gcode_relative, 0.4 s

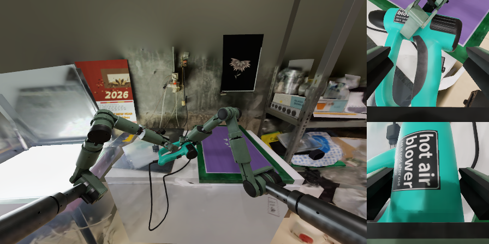R 708 -17 143, 45 46 -76, 33 -88 -34, 67. L 612 59 210, 45 -63 -63, -82 -58 0, 74. Base. Camera 92 0 555, 92 0 -39, 0 -100 0

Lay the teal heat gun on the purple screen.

T1 G91 G1 X48.2 Y-57.4 Z-12.3 A-1.6 B0.4 C-1.1 S26.6
T2 G91 G1 X0.0 Y0.0 Z0.0 A0.0 B0.0 C0.0 S75.3
M100 (base) 0.0 0.2 0.2
